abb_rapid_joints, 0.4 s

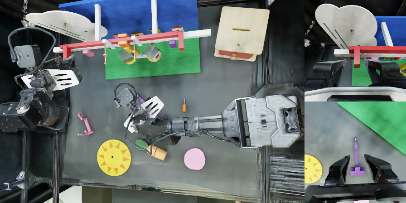R joints 6 20 7 -27 51 72, 17 11 74, 32 27 -91, 64 -77 0, 47. L joints -2 -11 8 -131 -96 88, 153 181 318, 76 5 -65, 6 -100 0, 37. Camera 1 -209 875, 5 23 -97, 1 -97 -23
T_ROB_R: MoveAbsJ [6.1,19.7,7.2,-26.8,51.4,71.8], vmax, fine, tool0;
T_ROB_R: g_MoveTo 47.4;
T_ROB_L: MoveAbsJ [-1.5,-11.1,8.3,-130.5,-96.0,88.3], vmax, fine, tool0;
T_ROB_L: g_MoveTo 37.0;

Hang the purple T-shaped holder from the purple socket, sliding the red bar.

T_ROB_R: MoveAbsJ [6.0,19.6,7.5,-26.9,51.0,72.1], vmax, fine, tool0;
T_ROB_R: g_MoveTo 47.2;
T_ROB_L: MoveAbsJ [-1.3,-10.9,7.8,-129.9,-96.0,88.6], vmax, fine, tool0;
T_ROB_L: g_MoveTo 35.8;
